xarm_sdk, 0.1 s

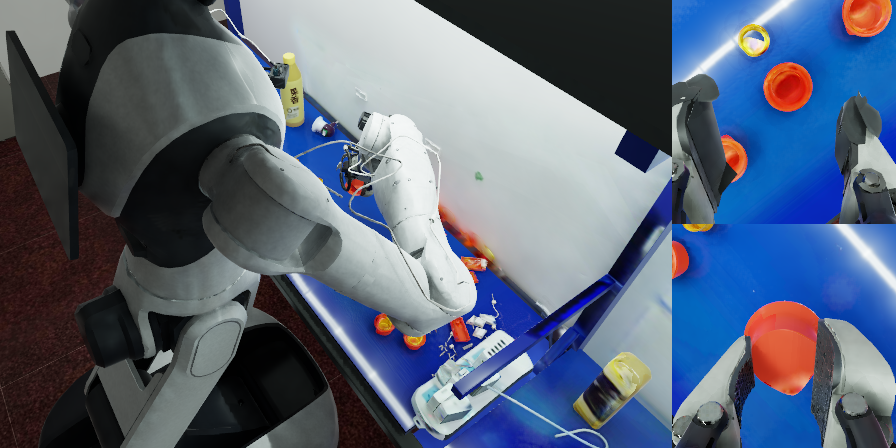R 350 39 107, 9 50 -86, 68 -66 -31, 29. L 267 282 138, 40 -40 -82, -61 -79 9, 53. Camera -170 -635 941, 37 54 -75, 82 -57 0
right.set_servo_cartesian([349.6, 38.9, 107.1, -160.2, -23.6, 37.8])
right.set_gripper_position(204)
left.set_servo_cartesian([266.5, 282.3, 137.6, 173.8, -34.2, -34.4])
left.set_gripper_position(376)

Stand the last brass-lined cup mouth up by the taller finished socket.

right.set_servo_cartesian([349.5, 29.3, 118.8, -154.9, -24.0, 34.3])
right.set_gripper_position(98)
left.set_servo_cartesian([272.6, 255.8, 152.9, 172.5, -37.7, -35.2])
left.set_gripper_position(377)
